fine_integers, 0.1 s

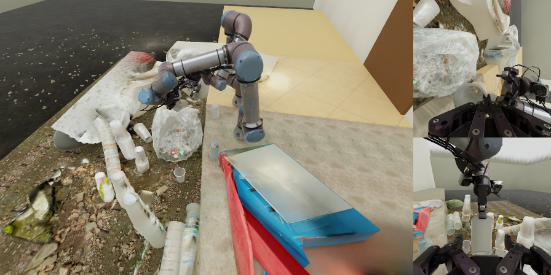R 405 124 447, 37 86 -34, 92 -40 0, 87. L 435 203 460, -32 -77 -55, -21 -51 83, 2. Camera 192 1258 1171, 5 -72 -69, -100 -6 0
40490,12433,44673,-18009,-11839,-12627,8722,43479,20274,45968,21256,-4196,-2365,227

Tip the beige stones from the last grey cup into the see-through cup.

40509,12436,44656,-18006,-11842,-12625,8757,43579,19928,46161,21158,-4239,-2393,38
